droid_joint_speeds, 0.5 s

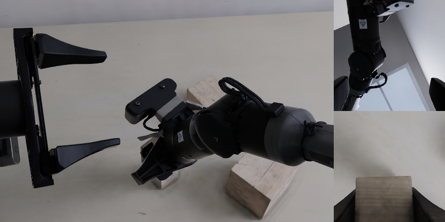R joints 42 108 -67 5 26 -1, 328 4 95, 34 34 -88, 65 -76 -4, 49. L joints -6 75 -51 -83 65 -47, 264 74 320, 26 -93 -24, 88 14 45, 90. Camera -18 12 686, 59 -3 -81, -5 -100 0

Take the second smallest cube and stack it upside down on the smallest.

[0.00, 0.05, 0.05, 0.00, -0.10, -0.03, 0.94, 0.00, 0.00, 0.00, 0.00, 0.00, 0.00, 0.10]
